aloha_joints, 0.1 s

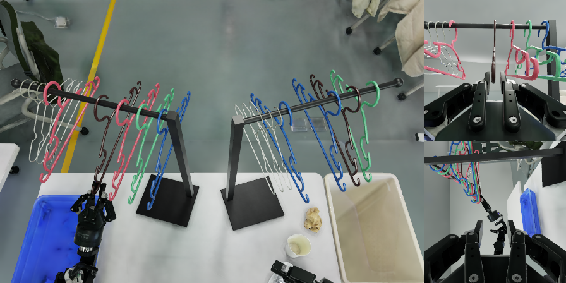R joints -17 -55 65 101 123 -35 -40, 259 -186 335, 48 88 -5, -8 -1 -100, 39. L joints -5 16 -77 -73 -46 -44 18, 457 314 402, 85 -21 48, -24 -97 1, 21. Camera 159 -25 1223, 48 2 -88, 2 -100 -1
[-0.092, 0.282, -1.345, -1.280, -0.809, -0.760, 0.322, 0.24, -0.302, -0.967, 1.131, 1.758, 2.144, -0.617, -0.693, 0.45]

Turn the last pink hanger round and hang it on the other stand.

[-0.042, 0.286, -1.347, -1.288, -0.826, -0.798, 0.349, 0.25, -0.302, -0.967, 1.131, 1.758, 2.144, -0.617, -0.693, 0.45]
